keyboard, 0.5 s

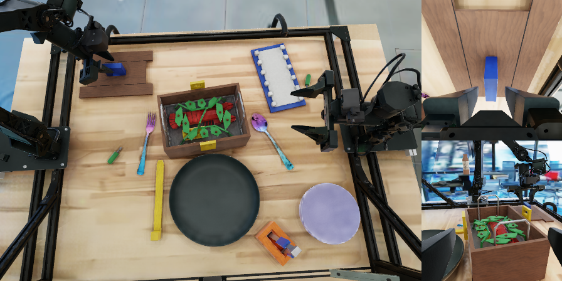R 201 558 231, -100 2 6, 6 0 100, 80. L -311 686 434, 46 89 2, -6 1 100, 39. Camera 748, 0 96 27, 100 0 0

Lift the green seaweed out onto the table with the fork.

L> d19 r8 s59 i3 q16 l4 x8
